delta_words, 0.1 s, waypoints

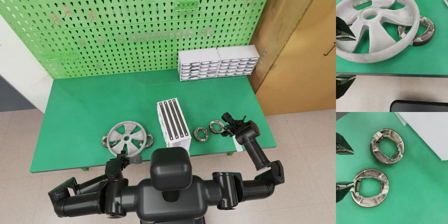R 369 1259 600, -36 88 30, 64 0 77, 48. L -311 1262 410, -5 90 44, 9 44 -89, 59. Camera 1371, -2 85 52, 100 2 0

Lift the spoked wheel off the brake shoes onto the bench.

R up 1 away 1 tipaway 0 close 1 L left 2 down 30 away 12 tipright 1 close 1
